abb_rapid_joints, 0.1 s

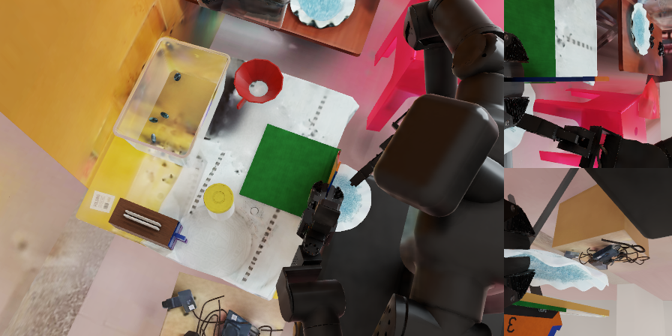R joints 146 -127 -42 -92 40 37 -56, 109 -168 -40, 48 79 -38, 16 35 93, 8. L joints -7 46 -60 -123 8 19 -30, 181 -83 93, -2 -87 -49, -100 4 -2, 4. Camera 252 300 1317, 10 -29 -95, -95 -32 0
T_ROB_R: MoveAbsJ [146.0,-126.7,-42.3,-92.5,40.2,37.3,-56.3], vmax, fine, tool0;
T_ROB_R: g_MoveTo 7.7;
T_ROB_L: MoveAbsJ [-7.2,45.8,-59.9,-123.0,8.4,19.0,-29.9], vmax, fine, tool0;
T_ROB_L: g_MoveTo 4.3;

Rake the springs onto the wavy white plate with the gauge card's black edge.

T_ROB_R: g_MoveTo 0.0;
T_ROB_L: g_MoveTo 0.0;
